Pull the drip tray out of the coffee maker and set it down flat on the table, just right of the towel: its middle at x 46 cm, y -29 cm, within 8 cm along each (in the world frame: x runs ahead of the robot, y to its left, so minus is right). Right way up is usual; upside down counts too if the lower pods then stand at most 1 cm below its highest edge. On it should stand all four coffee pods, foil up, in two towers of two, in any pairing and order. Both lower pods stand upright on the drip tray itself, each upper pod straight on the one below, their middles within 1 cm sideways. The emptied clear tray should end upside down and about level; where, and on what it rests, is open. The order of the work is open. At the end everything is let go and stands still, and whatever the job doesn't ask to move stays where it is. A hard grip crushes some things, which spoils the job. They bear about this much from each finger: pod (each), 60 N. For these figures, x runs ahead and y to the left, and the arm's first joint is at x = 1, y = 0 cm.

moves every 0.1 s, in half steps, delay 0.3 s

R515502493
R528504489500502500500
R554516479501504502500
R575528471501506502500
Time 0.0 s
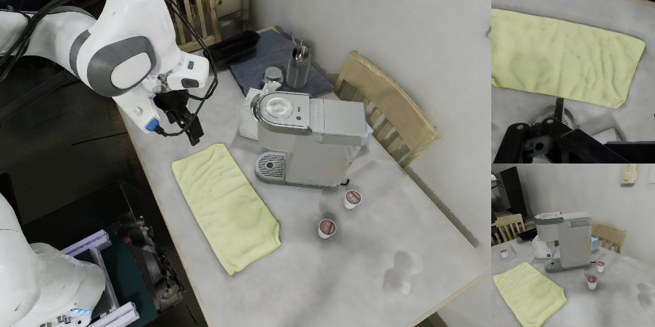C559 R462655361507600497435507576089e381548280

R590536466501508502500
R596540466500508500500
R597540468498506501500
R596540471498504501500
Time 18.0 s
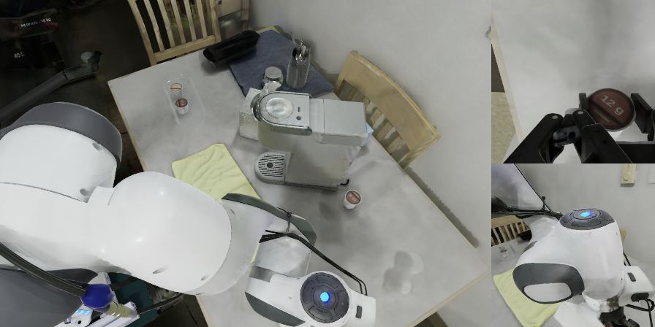C559 R548710270522597505453506588047e449571278

R521498481476462537490
R525502480475462535490
R527506479473460535490
R527508479474458537490
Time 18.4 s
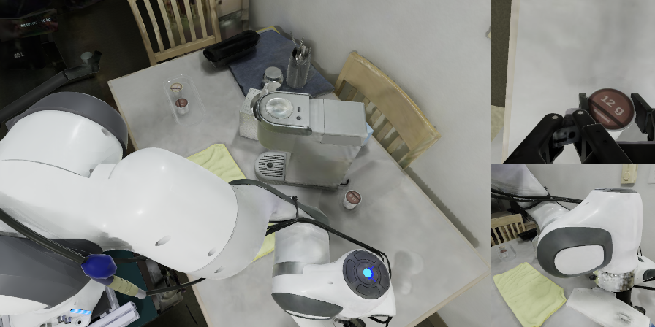C559 R548706269506600496436507576047e450572282

R527510479471458534490
R529510479470458530490
R527510479465458523490
R525508480462458520490
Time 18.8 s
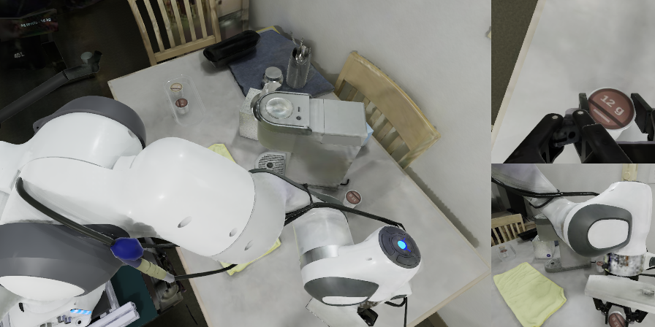C559 R550705268492598483422504563047e454576286

R523508480459458517490
R521506481459458517490
R519506480459460515490
R518506478459460515490
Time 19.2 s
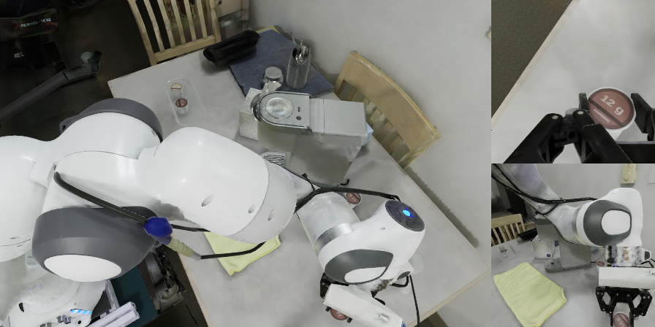C559 R553705266488593464411506545047e458582291

R518506478457460515490
R518506478456462513490
R517506480456462513490
R517508480456464513490
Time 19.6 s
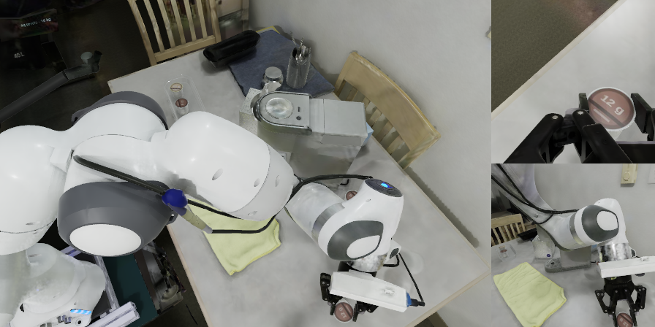C559 R556705265495581442403509521047e459585299

R513508481455464512490
R511508482455464512490
R507512483461470510490
R505516484467476510490
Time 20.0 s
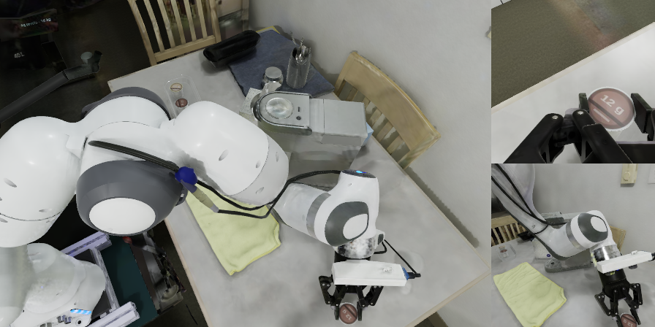C559 R558705264503570428400507502047e460589304

R502524485479486506490
R501526483487492504490
R499528484492496502490
R502524487
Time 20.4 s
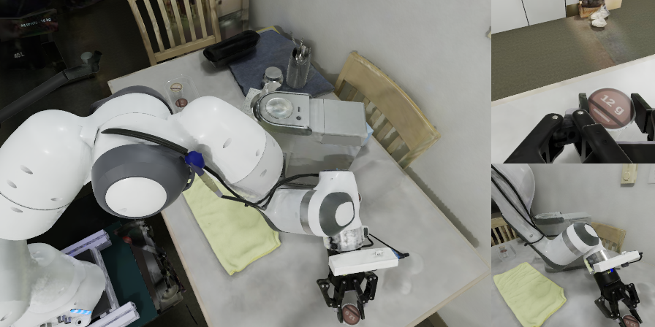C559 R560706263513556418401502485047e460593310

R503524491
R506524492
R506526492
R506526494
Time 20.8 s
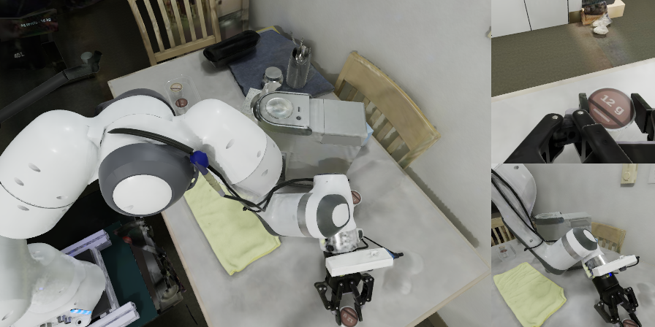C559 R559709262514554417401501484047e460595312

R508522493
R508518493
R510514493
R510512493
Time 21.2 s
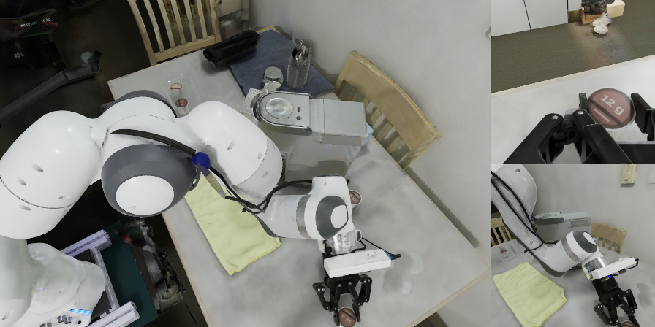C559 R559711262514554417401500483047e461596312

R510512493
R508512493
R508512493
R506510494
R505506496
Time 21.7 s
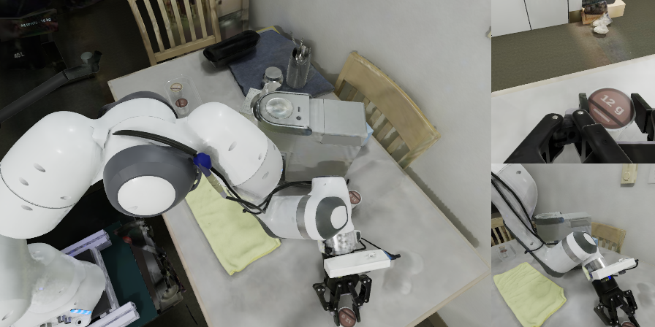C559 R559712262515553417401500483047e461597312

R503502497
hold
hold
R496502501
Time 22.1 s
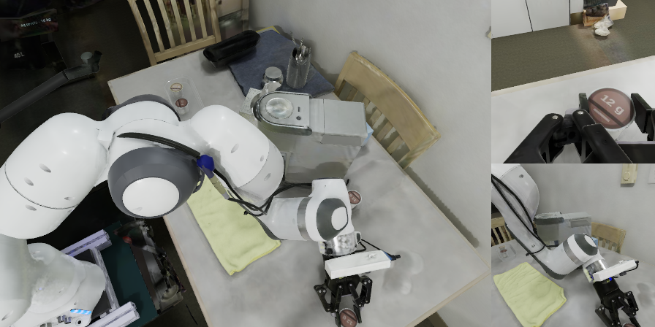C559 R560713261515552416402500482047e462598312

R497502503
R497502503
R497502503
R497502503
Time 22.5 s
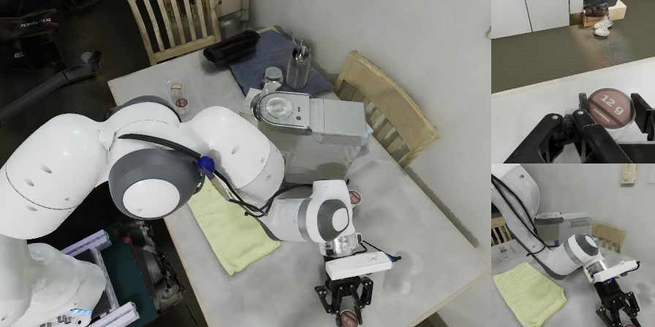C559 R561713261515552416402500483047e462599312

R497502503
R497502503
R497500503502500501527
R498498501502500501527
R498498501502500501527
R499494498501500502521
R498470507501504498512
R496448516505506494500
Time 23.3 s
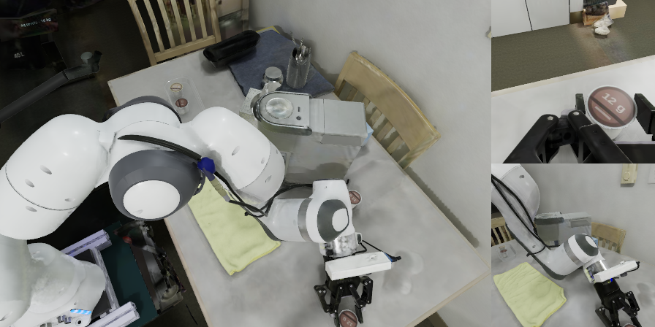C559 R560713261515553416402500483058e462599311

R486430529509512489500
R469420537512518486500
R446432535519528480500
R426446533524534476500
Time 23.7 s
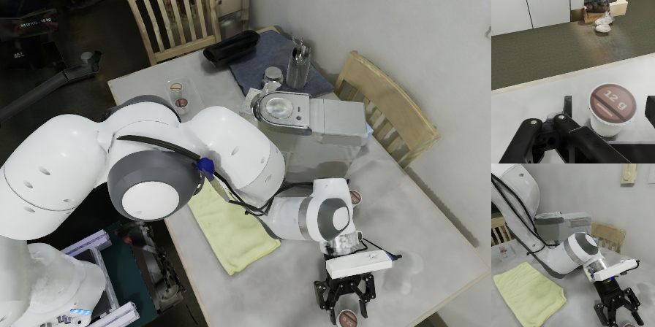C559 R562711264516555418401503483075e461596311

R411464529527538473500
R402478528529538472500
R400486529531538472500
R398490529530538470500
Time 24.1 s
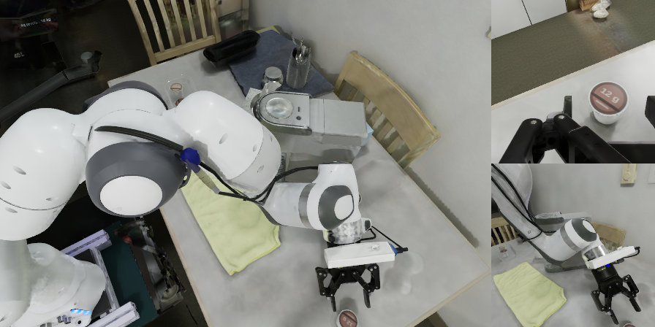C559 R559704269513561422401514494075e458589310

R398490529532538469500
R397488532532538469500
R398488535532538469500
R398486537532540469500
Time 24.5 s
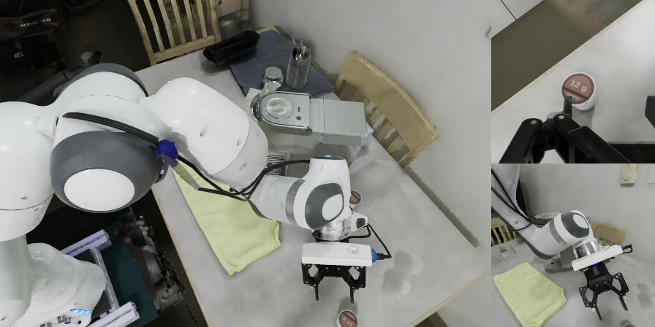C559 R550703273511570429405529514075e453580308

R400486543532540469500
R401486547532540469500
R403486551532538469515
R402486555531536472515
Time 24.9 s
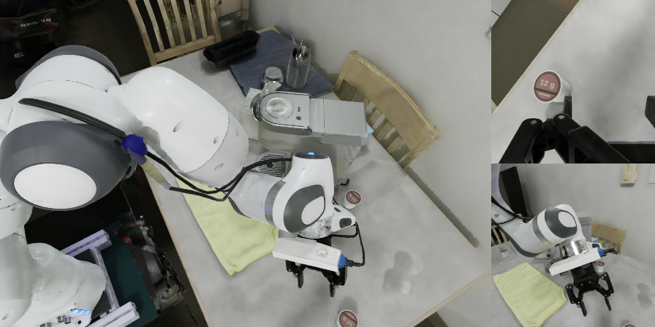C559 R540704279512579439415540535075e446572305

R403486559528534475512
R406486560524532476500
R411486565523530478500
R416486566521528479500
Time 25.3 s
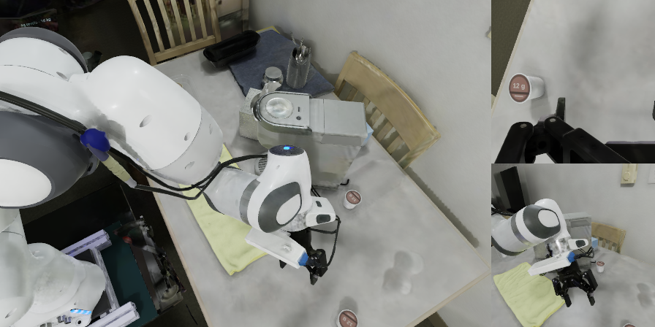C559 R530704289515585450429545555088e438565303

R423486561519526480500
R427486562519526480500
R429488563519526480500
R433488562517524480500
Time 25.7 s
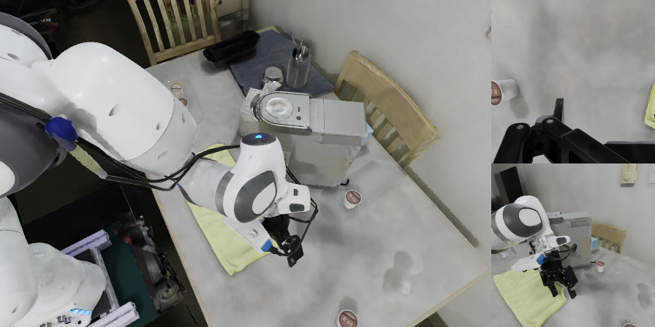C559 R519704301519589458443544569089e432560303

R436488565517524480500
R439488569519524480500
R444490569519526480500
R449490572519526480500
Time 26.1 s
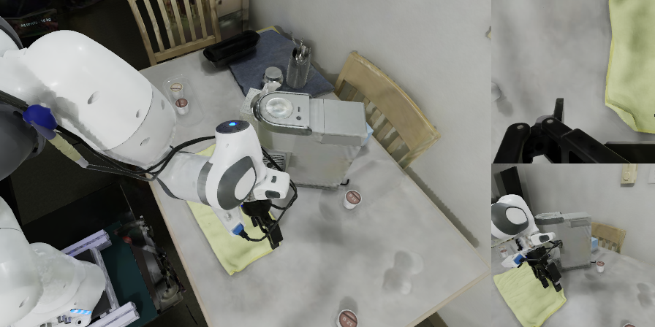C559 R511703313524590465455542579089e426558303

R454490575519526480500
R460490573519526480500
R467492575519526480500
R472492578519528480500
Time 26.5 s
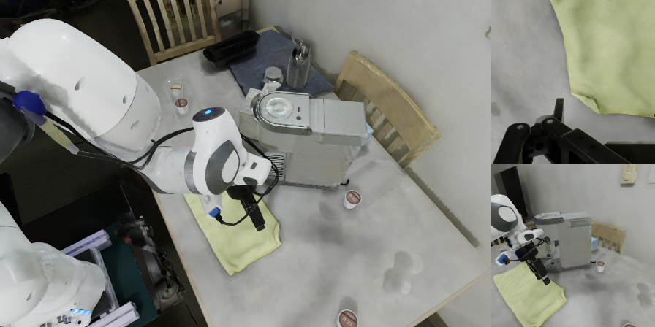C559 R505703326530591471469538587089e423556304

R478494578519526480500
R491494580518526478500
R503496585518526476500
R513500584518526476500
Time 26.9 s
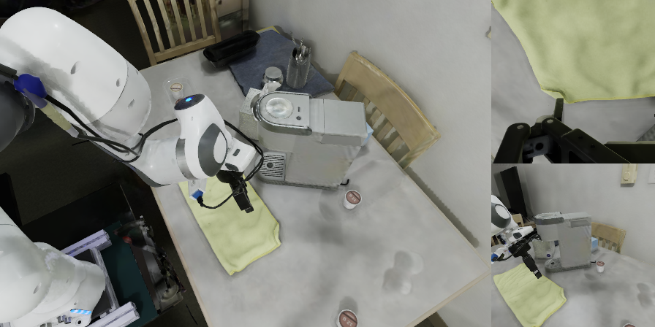C559 R499703340536590477483530594089e420556307

R520504586516526476500
R526508586516528476500
R531508587516528476500
R535508586515528474500
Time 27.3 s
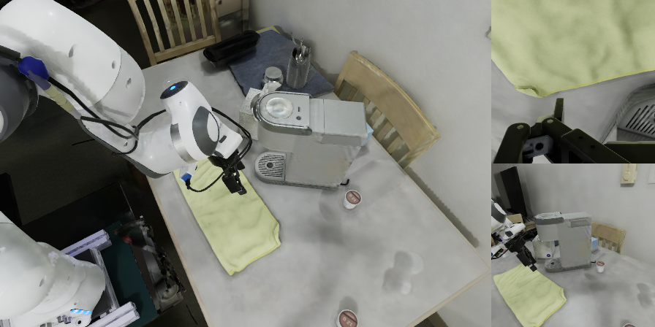C559 R498702354543588483497521598089e419557311

R537512581515528474500
R537514572513526473500
R535514552508522479500
R535522533503516482500
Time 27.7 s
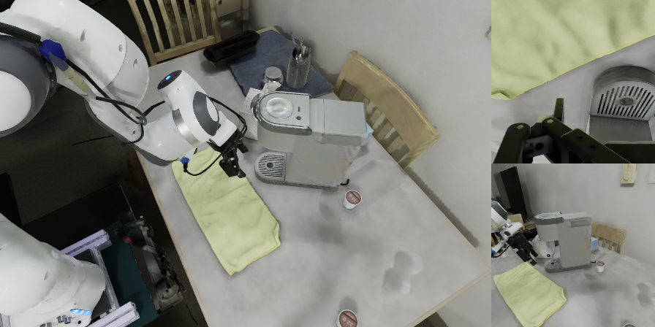C559 R500702370551585488512507599089e419561319

R537526518500512485500
R536526510496510489500
R535522504497508490500
R532520501495506491500
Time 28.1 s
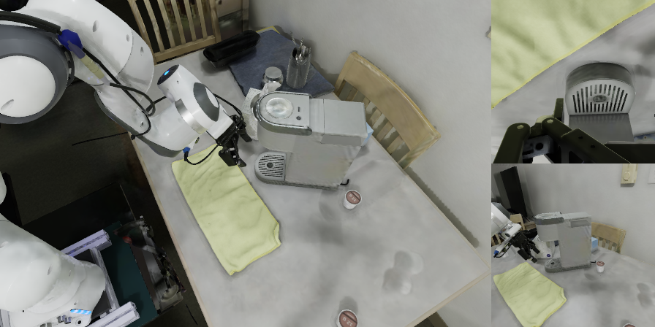C559 R501705378555583489520500598089e420565325

R528518496495504491500
R525518492496502493500
R524518490496502493500
R524516490496502493500
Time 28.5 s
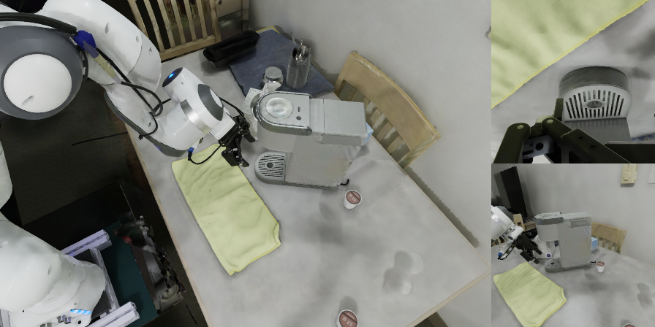C559 R504708380556582488522499597089e422568329

R523512493496502495500
R521508494496502495500
R519504494
R519502492
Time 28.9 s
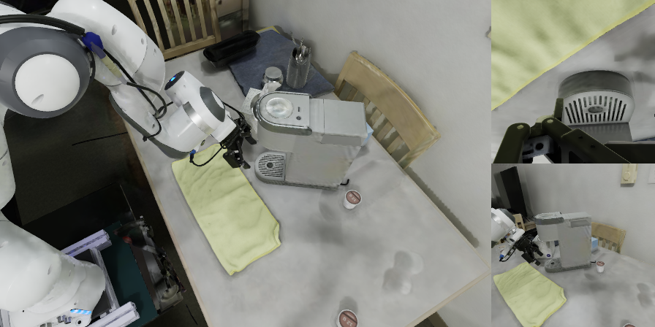C559 R505711379556582487523500597089e423570331

R516500491
R516500491
R513500494
R508500498
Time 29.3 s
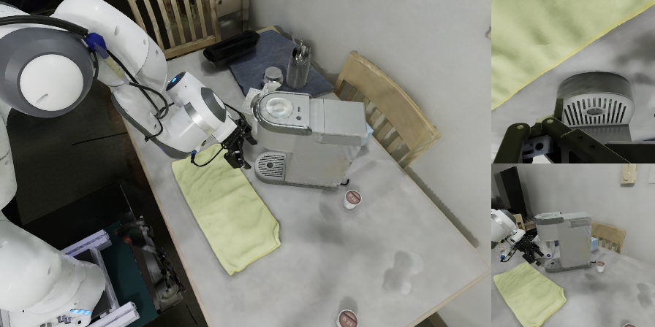C559 R505712380557581487523500597089e423571331

hold
hold
hold
hold
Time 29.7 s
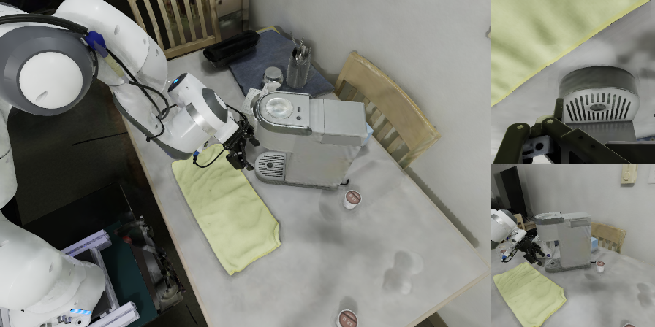C559 R507712379558580486524500597089e423572332

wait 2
R501516498
R503532495
R505546494
R506554494
R511544496
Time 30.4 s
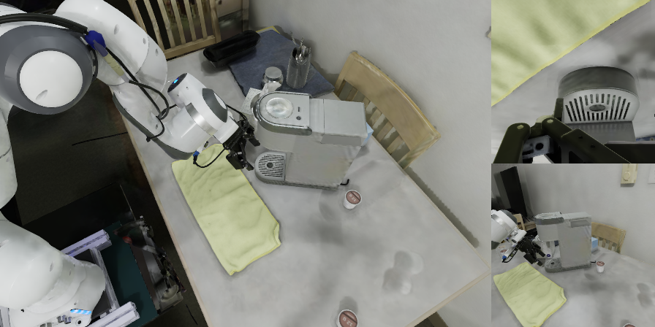C559 R507712379558580485524500597089e422572333

R516532499
R519518500
R521506502
R521502500
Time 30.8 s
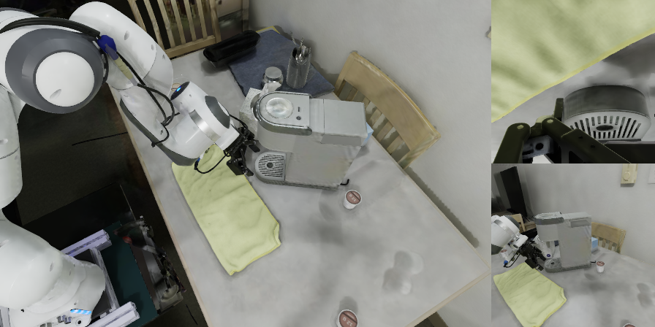C559 R508720377558580485525501597089e424576336

R520500498
R517502495
R516502491
R511502480
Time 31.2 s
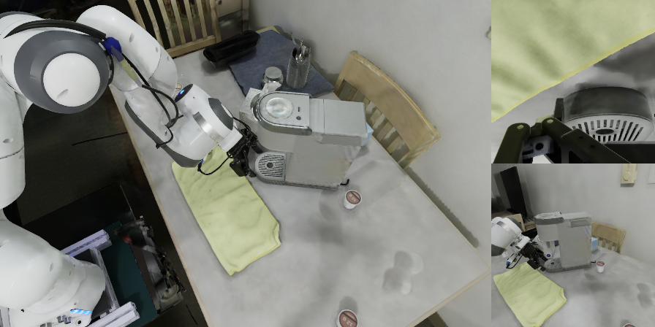C559 R510720377558580485525501597089e425578338

R506502471
R501502462502498506500
R497502451500496508500
R496502439501496510500
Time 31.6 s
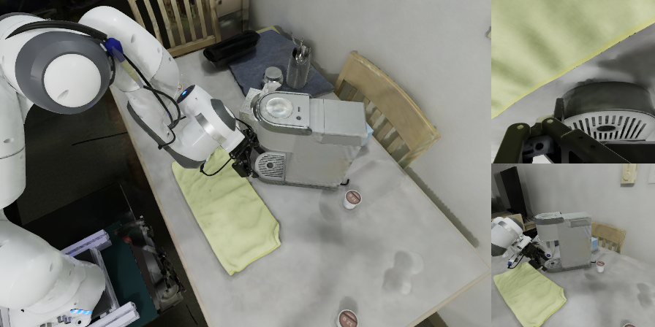C559 R512720376559580485524500597089e425578338

R494500425500496513500
R493498416500496513500
R492496412500496513500
R493494414498496513500
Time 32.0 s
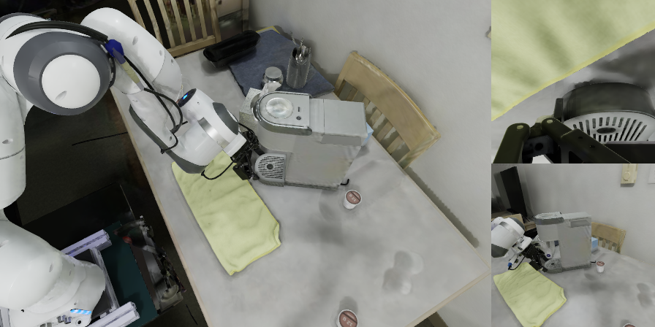C559 R512721374557581488521499598090e426578337

R495492416497496511500
R499490423497494511500
R504490425497490509500
R511488432497488509500
